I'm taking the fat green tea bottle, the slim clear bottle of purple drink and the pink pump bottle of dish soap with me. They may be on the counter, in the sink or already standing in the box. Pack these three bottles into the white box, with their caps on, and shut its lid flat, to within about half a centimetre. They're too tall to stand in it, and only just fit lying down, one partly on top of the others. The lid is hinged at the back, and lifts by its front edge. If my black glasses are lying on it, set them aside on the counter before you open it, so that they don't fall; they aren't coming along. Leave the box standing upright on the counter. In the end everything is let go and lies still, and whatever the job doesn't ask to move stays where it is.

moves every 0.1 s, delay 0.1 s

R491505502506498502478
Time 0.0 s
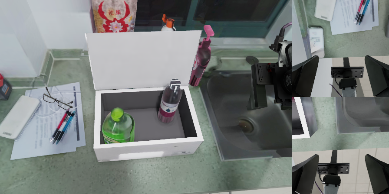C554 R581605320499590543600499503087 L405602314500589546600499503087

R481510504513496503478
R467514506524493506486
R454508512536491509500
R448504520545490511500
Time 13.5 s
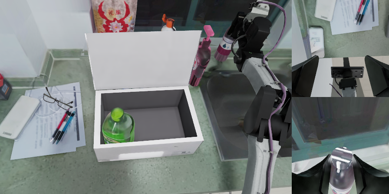C554 R602622434516496599599501484039 L405602314500589546600499503087

R497532500492499500490
R497518500496499499490
R497508499
R497508499
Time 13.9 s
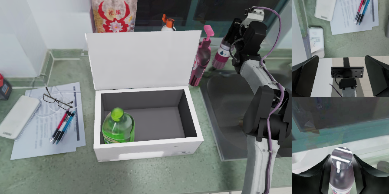C554 R602628434516502599599501484039 L405602314500589546600499503087

R497508499
R497508499
R497508499
R497508499
R497508499
R497508499
R498508499
R498508499
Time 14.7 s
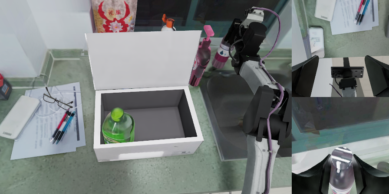C554 R601628434516500599599501484039 L405602314500589546600499503087

R498508499497500500490
R498508499497500500490
R499508499497500500540 L512503498503502500478
R499508499497500500540 L525507496507503499478
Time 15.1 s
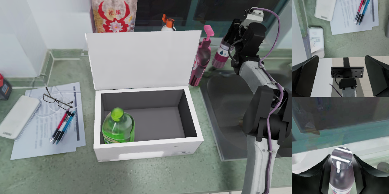C554 R601628434516499599599500484041 L405603314500589546600499503079

R499507499497500500540 L544511492513506498487
R500504499497500500511 L557508492520507498500
R499503486498500500508 L563506495526506497500
R498503472 L564505500528504496500
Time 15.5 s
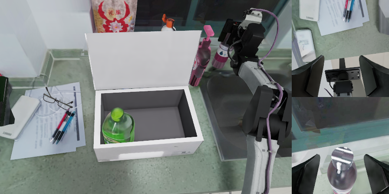C554 R601630434515501599599500485084 L420609307508585552600497491066

R495496456 L564506505529502495500
R494468450506499499500 L564505508529501494500
R490451445512497498500 L563504509529499493500
R487450444514495498500 L563501509530498491500
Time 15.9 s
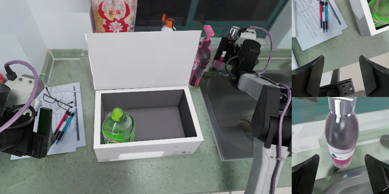C554 R598643415515515598599500484086 L447618301521571567596500471066

R483466441512492498500 L563499508531497490500
R479483441509489499500 L564497508531497488500
R474495442506486499500 L558496518528496487500
R472497443506485499500 L554497528525495487500
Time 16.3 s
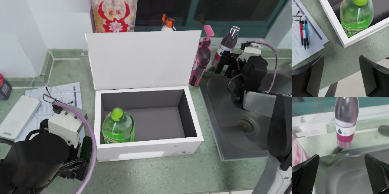C554 R591645394508514599600502492086 L469624297531553579592505461066

R465498448507484498500 L538495536518493488500
R459499452507483498500 L526492537514495490500
R453502470507482498500 L515485527511496491500
R449504484506482498500 L507485519508497494500
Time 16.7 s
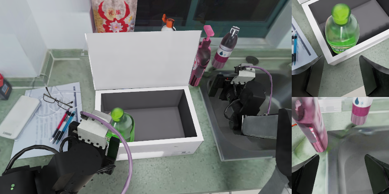C554 R581653377496517598600503504086 L478628305531543585594503465066

R462495507507487498500 L503490510506498496500
R476495521506492499500 L500493507504498498500
R491498521503496499500 L499495506503498499500
R498494518504498499500 L498496506503498500500
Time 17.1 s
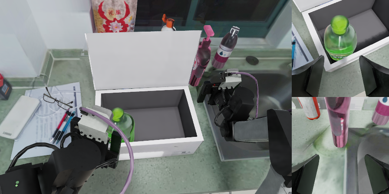C554 R570656377484514598599502516086 L480625307532539586594500465066

R499490511504498499500 L498496506503498500500
R499491509503498499500 L498496506503498499500
R499491509503498499500 L498496506503498499500
R499491509503498499500 L498496506503498499500
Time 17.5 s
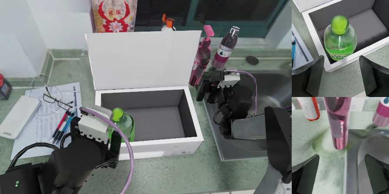C554 R570655378484514598599502516086 L480625307532539586594500465066

R499491509503498499500 L498497506503498500500
R499491509503498499500 L498497505503498500500
R499491509503498499500 L498497505502498500500
R499495507 L498497505502498500500
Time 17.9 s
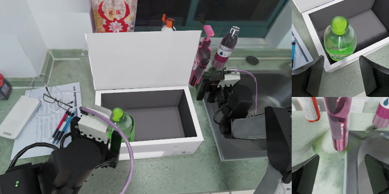C554 R570654379483512598599502516086 L480625307532538587594500465066

R500500503 L498497505502498500500
R501503501 L498497505502498500500
R501502501 L498497505502498500500
R501501501 L498497505502498500500
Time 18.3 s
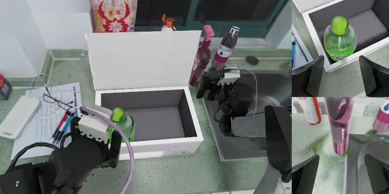C554 R569653380482511598598501518086 L480625307532539587594500465066

L498497504
L499497503
R502501501 L499498502
R502501501 L499499501
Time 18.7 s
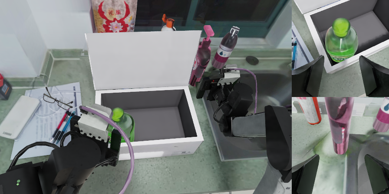C554 R569653380482511598598501518086 L479625308531537587594501466066

R502501501
hold
R502501501
hold
hold
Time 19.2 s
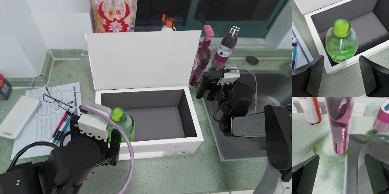C554 R569653380482511598598501518086 L479625308531537588594501467066

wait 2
R497501511 L504504510500496500500
R494502522 L509507520500493500500
R493503531 L512510528500491500500
R491507532 L515503532501492497500
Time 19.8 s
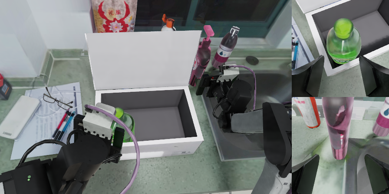C554 R569651387482508598598500519086 L480631313524540588596506471066

R490511530496501500500 L515493534503494493500
R491515528495501500500 L515490534504496492500
R493517527494502500500 L515492531503499493500
R494518527494503500500 L516494528503502494500
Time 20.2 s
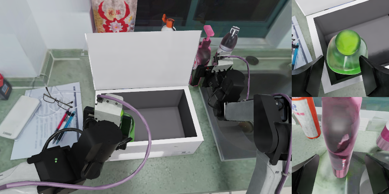C554 R566651398479506598598500521086 L482632323519538591598503478066

R495517526494503500500 L512497519501502497500
R495517525494503500500 L509498510500503499500
R497516515493503500500 L507498504
R499516506493503500500 L507498503
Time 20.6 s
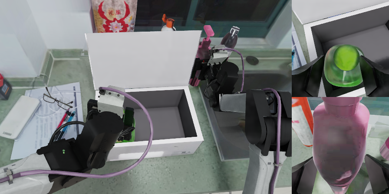C554 R564652407479506598598499521086 L484632327519536591598501479066

R500515499493503500500 L507498502
R500514498494503500500 L506498502
R500512498495503500500 L506498502
R500511499496503500500 L507498502
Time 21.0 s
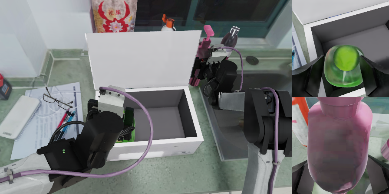C554 R564653407479508598598500521086 L484632327519536591598501479066

R500511499496503500500 L506498502
R500511498496503500500 L506498502
R499511498496503500500 L506498502
R499511498496503500500 L506498502
R499511498496503500500 L507498502
R500511498496503500500 L506498501
R500511498496503500500 L506498499
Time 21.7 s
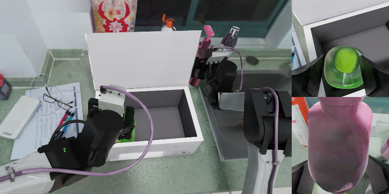C554 R564653407480508598598500520086 L484632328520536591598502478066

R500511498496502500500 L505498498
R500511498496502500500 L505498499
R500511498496502500500 L505498499
R500511498496502500500 L505498499
R500511498496502500500 L505498499
R500511498496502500500 L505497499
R500510498496502500500 L504498498
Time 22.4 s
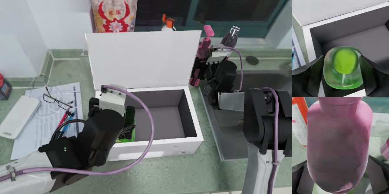C554 R564654407481509598598500519086 L485632328521536591597501478066

R500508499497502500500 L502500498
R500505499 L501502498
R500503499 L501502498
R500502499 L501502498
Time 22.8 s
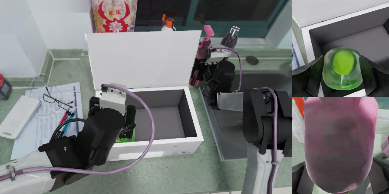C554 R564655407482511598598500518086 L485631328521536591597501477066

L501502498
L501502498
L500502498
R500502499 L500501498
hold
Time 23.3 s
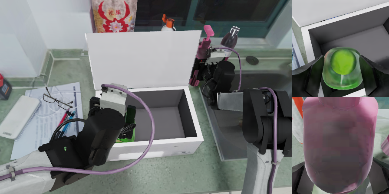C554 R564656407482511598598500518086 L485632328521536591597501477066

hold
hold
hold
hold
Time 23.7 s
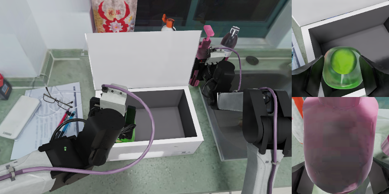C554 R564656407482511598598500518086 L485632328521537591597501477066

R500501499499499501460 L501499499500500499460
R500501499499499501460 L501499499500500499460
R500501499500499500460 L500499499500500499460
R501500499500500500460 L498503499500499501465
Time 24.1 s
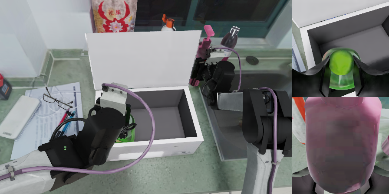C554 R564656407482511598598500518051 L486631328522536590597500476036

R501500499500500500460 L498503499500499501465
R501501499500500500460 L498503499500499500465
L498503499
L498503499
L498503499
L498503499
L498503499
L498503499
L498503499
L497503499
L497503499
L497503499
L497503499
L497503499
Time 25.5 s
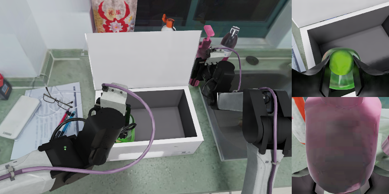C554 R564656407482511598598500518051 L486631328522536591597500476036

L497503499
R500448502512500501490 L505448510513504488490
R500395505525499501490 L513393522527508474490
R502336490537499497490 L517348523539521471490
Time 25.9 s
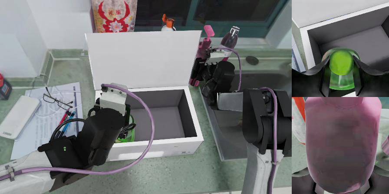C554 R564656407482511598598500518051 L486631328524536590597500474036

R505278475549499494490 L519304523551531467490
R503283477550500495490 L519309516550526467490
R507297462546500488490 L523307507550533474490
R512337446535501482490 L525316497549540483490
